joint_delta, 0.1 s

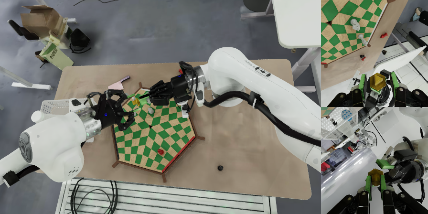R joints -36 45 68 -100 52 113 99, 540 -2 254, -34 94 -6, -80 -26 53, 14. L joints -18 -10 -19 -134 -16 172 -123, 528 30 254, 58 -44 -69, 82 33 47, 43. Camera 296 -200 853, 33 21 -92, 8 -98 -19

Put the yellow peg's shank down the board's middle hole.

R518497489522460490491486 L493467508487483480512500
